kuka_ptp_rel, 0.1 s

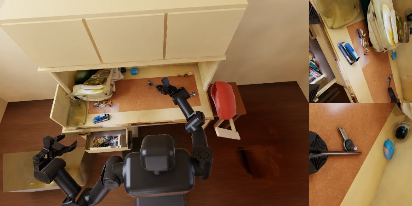R joints -62 -11 49 -38 -31 25 27, 732 -63 17, 61 55 -57, 66 -75 -1, 6. L joints 25 35 75 -122 4 51 -97, 262 550 214, 71 -39 -58, -48 -88 1, 94. Camera -100 8 1306, 46 -2 -89, -8 -100 -2

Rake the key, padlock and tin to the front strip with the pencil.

R: PTP_REL {A1 0.22, A2 -0.05, A3 0.54, A4 -0.80, A5 0.66, A6 -0.50, A7 1.81}
R: GRIP(0.0)
